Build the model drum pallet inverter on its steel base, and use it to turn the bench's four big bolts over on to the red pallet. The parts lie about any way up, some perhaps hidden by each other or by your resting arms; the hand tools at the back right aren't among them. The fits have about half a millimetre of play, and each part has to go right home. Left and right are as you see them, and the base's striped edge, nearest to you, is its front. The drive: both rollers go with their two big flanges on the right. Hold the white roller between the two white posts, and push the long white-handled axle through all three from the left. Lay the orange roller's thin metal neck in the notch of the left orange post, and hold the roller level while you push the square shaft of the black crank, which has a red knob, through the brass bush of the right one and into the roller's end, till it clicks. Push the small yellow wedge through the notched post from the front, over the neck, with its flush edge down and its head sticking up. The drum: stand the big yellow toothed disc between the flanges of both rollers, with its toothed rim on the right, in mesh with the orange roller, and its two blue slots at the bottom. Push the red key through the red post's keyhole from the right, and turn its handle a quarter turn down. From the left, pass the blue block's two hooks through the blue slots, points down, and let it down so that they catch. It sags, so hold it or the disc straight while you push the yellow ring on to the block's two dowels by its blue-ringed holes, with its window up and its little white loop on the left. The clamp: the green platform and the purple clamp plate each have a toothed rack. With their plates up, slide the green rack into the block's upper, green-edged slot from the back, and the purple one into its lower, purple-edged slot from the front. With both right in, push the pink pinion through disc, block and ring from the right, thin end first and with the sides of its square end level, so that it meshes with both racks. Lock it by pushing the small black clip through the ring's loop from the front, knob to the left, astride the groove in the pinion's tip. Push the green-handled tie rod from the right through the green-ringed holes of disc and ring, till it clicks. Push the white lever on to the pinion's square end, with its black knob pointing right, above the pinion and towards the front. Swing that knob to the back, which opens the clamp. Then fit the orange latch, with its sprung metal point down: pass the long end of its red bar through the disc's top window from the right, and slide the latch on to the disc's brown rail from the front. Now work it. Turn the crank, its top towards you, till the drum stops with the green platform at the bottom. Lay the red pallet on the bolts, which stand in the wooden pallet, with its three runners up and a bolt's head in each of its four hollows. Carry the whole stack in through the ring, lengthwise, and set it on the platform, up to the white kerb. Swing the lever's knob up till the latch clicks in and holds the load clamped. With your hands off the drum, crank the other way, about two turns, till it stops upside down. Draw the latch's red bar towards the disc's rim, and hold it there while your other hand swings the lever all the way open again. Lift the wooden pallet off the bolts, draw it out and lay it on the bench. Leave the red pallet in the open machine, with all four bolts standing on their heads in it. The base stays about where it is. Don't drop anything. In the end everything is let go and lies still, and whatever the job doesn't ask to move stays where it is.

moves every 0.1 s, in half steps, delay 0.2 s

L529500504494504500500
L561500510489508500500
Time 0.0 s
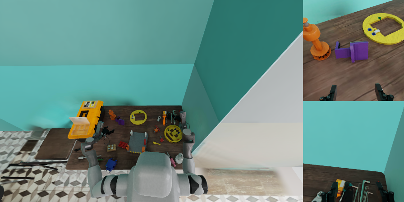C551 R561738406486527595599498515070e572764276 L396769381534556575591500458071e403755259

L576494515487512500500
L574494511487514500466e473480525
L576490508489516500466e470476524
L572494503489518500478
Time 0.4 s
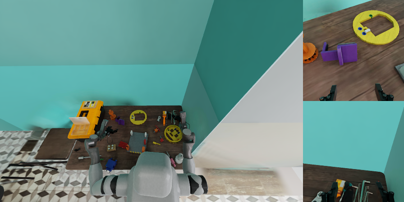C551 R561738406486527595599498515070e572764276 L409770382539562567588495453060e401754262

L573492501489518498495
L575492500489520498500
L572490499490520497500
L571490495490520495500e475472531
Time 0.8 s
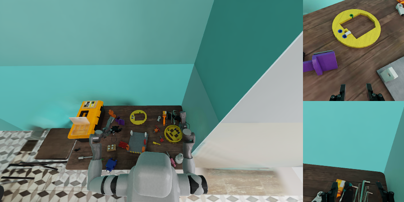C551 R561738406486527595599498515070e572764276 L422769382547567558582491444038e397750267

L572490493490522495500e473466531
L563494492490520497500
L566492488490522495500
L569490485492524495500
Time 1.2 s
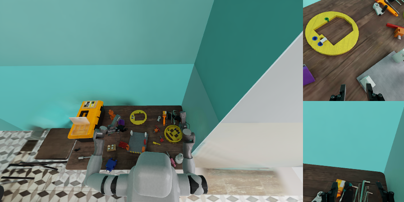C551 R561738406486527595599498515070e572764276 L438767381558569543571482432038e393745274

L562490488494520496500e481468530
L563492485493522494500e481464530
L561494480492524496500
L556492484494522496500
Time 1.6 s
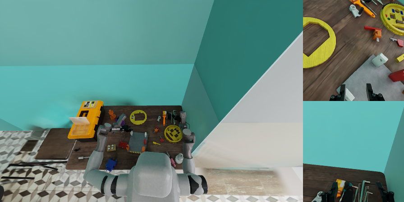C551 R561738406486527595599498515070e572764276 L452765377567568529559475423038e392741281

L558490483495522493500
L565490478495524491500e498476535
L558492479495520493500e494472530
L549496478496520495500
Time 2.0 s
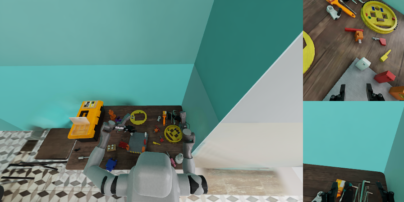C551 R561738406486527595599498515070e572764276 L465763373575565514543468416038e392737287

L559492474495524491500
L556492477495522493500
L555492476497522492500e505480530
L561492469498524490500e505478530
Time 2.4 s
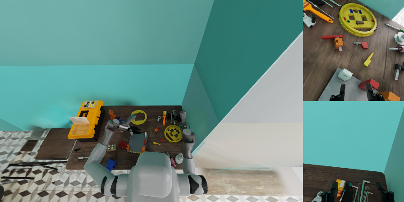C551 R561738406486527595599498515070e572764276 L475762368579562500529464411038e392734293

L547498472498520494500
L548496469497520492500
L559492463498524488500
L555494465500522489500e511488524
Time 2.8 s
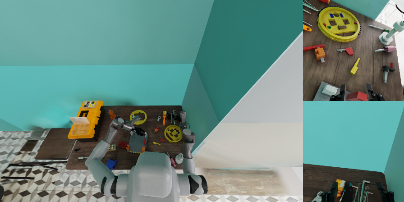C551 R561738406486527595599498515070e572764276 L486761361582556487512461409038e394732298

L553498464500520489500e506486521
L551502460500520489500
L553500459502520489500
L556500454503520486500
